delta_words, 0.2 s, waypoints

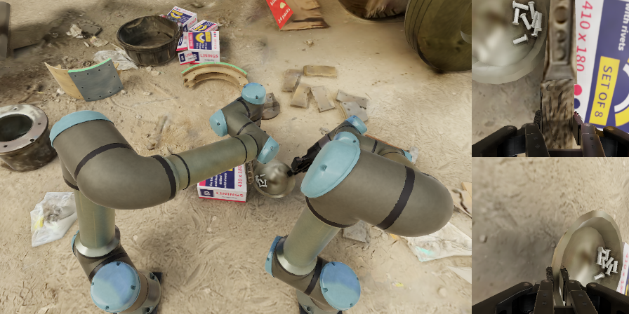R 250 891 525, -59 79 -17, -76 -62 -22, 12. L 68 843 621, -1 100 7, -100 0 -9, 38. Camera 991, 2 83 56, 100 -3 0

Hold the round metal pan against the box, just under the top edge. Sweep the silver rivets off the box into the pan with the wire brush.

R right 0 tipaway 0 close 12 L left 28 down 2 away 15 cw 2 close 38
